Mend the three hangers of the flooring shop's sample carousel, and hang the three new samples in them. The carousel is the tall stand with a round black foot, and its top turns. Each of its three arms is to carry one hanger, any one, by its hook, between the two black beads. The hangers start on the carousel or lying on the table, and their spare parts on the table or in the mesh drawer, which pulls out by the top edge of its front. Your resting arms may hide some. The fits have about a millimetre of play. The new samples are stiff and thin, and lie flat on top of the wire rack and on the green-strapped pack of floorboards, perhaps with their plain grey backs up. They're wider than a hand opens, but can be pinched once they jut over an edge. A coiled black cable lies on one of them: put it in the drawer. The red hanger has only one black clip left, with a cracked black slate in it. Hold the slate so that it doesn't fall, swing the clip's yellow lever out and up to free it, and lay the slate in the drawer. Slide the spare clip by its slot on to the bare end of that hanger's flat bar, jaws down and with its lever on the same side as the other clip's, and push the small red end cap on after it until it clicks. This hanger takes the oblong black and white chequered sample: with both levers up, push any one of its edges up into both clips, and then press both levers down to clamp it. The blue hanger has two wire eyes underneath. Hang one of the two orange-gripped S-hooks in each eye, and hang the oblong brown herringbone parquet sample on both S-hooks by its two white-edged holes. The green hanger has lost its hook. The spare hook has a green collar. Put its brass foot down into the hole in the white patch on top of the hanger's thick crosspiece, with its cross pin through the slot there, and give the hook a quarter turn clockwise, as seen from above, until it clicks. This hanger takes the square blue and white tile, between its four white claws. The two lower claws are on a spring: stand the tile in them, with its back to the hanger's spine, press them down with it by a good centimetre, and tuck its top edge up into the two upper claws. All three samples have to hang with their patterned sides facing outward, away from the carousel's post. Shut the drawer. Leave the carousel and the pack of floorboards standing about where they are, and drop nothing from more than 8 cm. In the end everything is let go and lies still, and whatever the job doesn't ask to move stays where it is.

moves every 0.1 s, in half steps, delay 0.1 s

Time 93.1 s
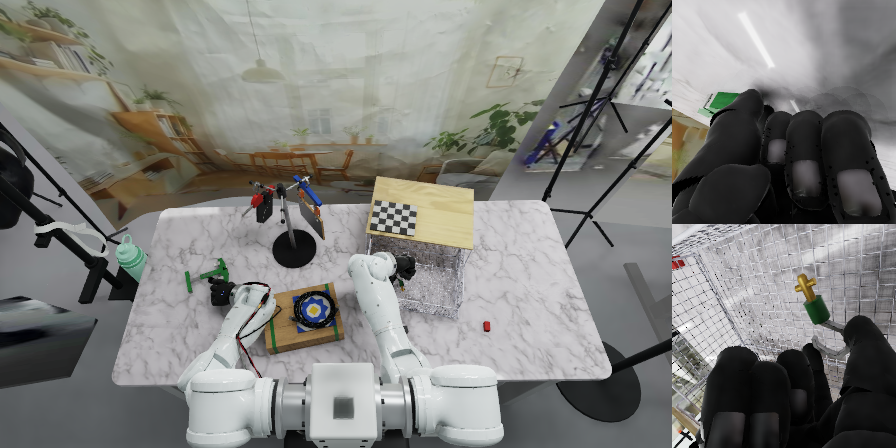C557 R549804395497600506411500455031e539757302 L392821398492570571402509480002e414753299

L501454486500500500518
L495446497501512504509
L489454506503526507500
L485470510502532509506
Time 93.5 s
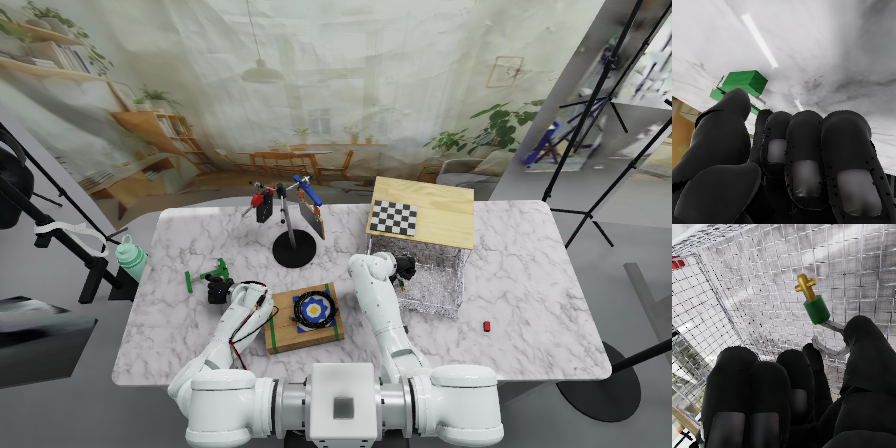C557 R549804395497600506411500455031e539757302 L391812398496569572401507489017e407750295

L486484511500532510505
L487488516497534513500
L487488519494536512500
L485488517494534512506
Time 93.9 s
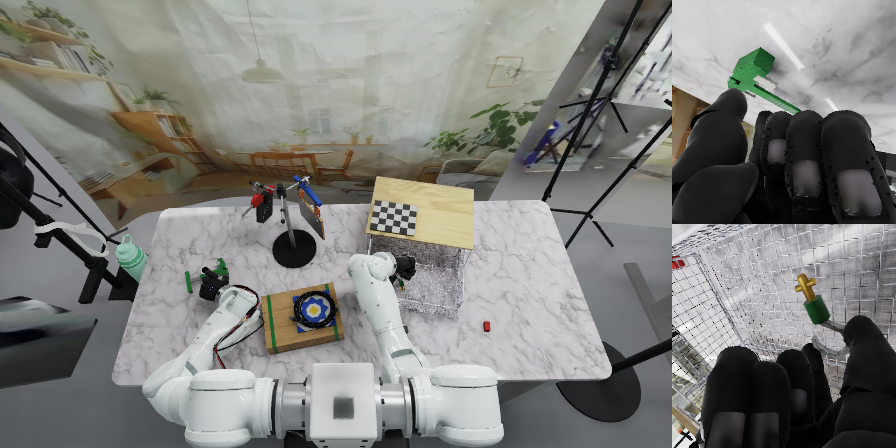C557 R549804395497600506411500455031e539757302 L389810400510571570401500514021e396742293

L484490515493530511506
L487492516490532510500
L485490517489534512500
L484490515489530512506
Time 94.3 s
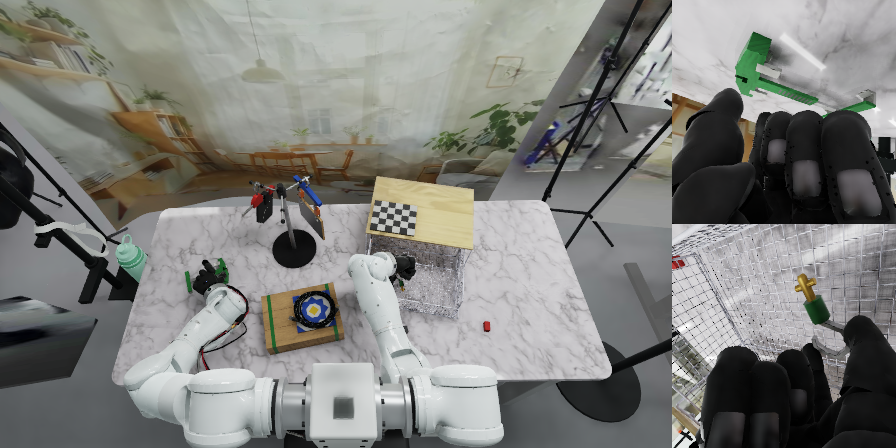C557 R549804395497600506411500455031e539757302 L387809403521576562408494538026e389734294

L484492515489528512506
L486494514487530513500
L484494515486530514500
L486494514486528514506
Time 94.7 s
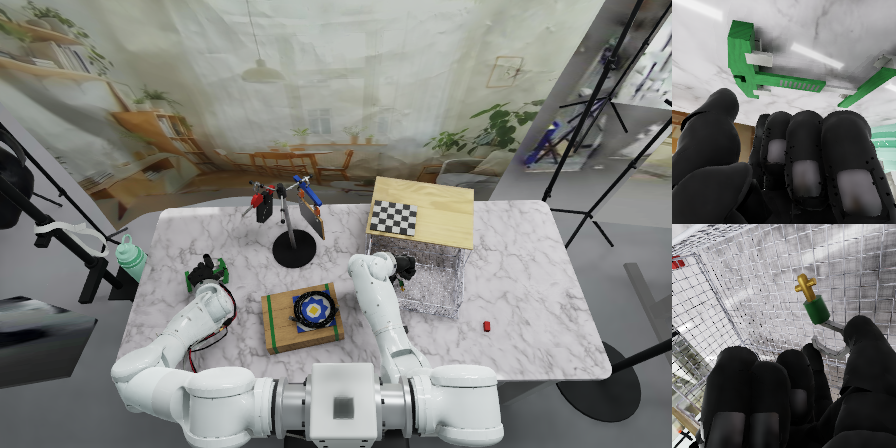C557 R549804395497600506411500455031e539757302 L385809406526584548419492558030e386727296

L486492514487526513506
L486494514484528513500
L486496514483528514500
L485494517483528517500
